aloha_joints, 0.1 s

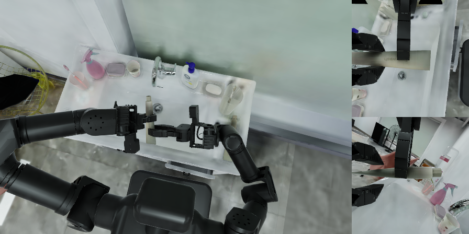R joints -28 -30 32 -114 -115 58 -17, 324 123 188, -5 95 -30, 53 -23 -82, 47. L joints 19 127 30 -139 -2 -6 -47, 372 145 219, 41 -23 -88, -8 96 -28, 32. Camera 149 -21 1158, 25 6 -97, 21 -98 0
[0.332, 2.215, 0.527, -2.422, -0.030, -0.111, -0.818, 0.29, -0.493, -0.526, 0.558, -1.992, -2.001, 1.018, -0.288, 0.44]

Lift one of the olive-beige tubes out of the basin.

[0.332, 2.215, 0.527, -2.422, -0.030, -0.111, -0.819, 0.00, -0.493, -0.481, 0.591, -1.987, -1.970, 0.997, -0.306, 0.43]
